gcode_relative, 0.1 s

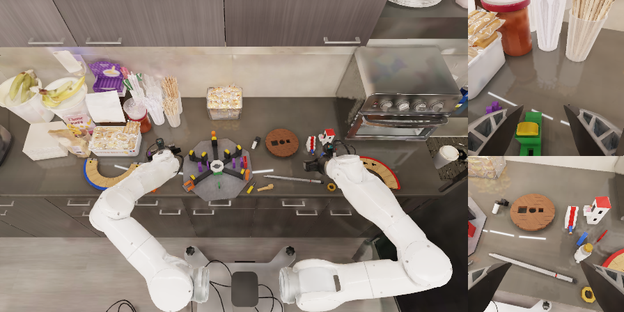R 471 -296 228, 61 11 -79, 18 -98 0, 78. L 629 371 76, 72 26 -64, 34 -94 0, 47. Camera -111 26 1234, 51 1 -86, 1 -100 -1

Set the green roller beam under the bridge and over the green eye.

T2 G91 G1 X-4.2 Y2.0 Z-4.7 A0.0 B0.0 C0.0 S46.0
